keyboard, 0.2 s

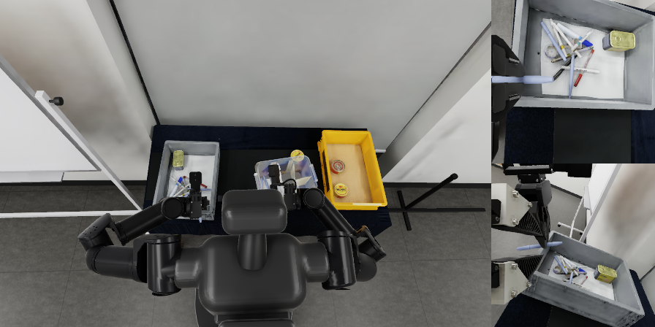R -70 1231 467, -84 51 18, 54 77 34, 35. L -178 1293 469, -5 92 38, 100 3 5, 8. Camera 1492, 2 89 46, 100 -2 0

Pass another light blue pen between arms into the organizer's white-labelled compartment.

L> a1 r1 w1 x8
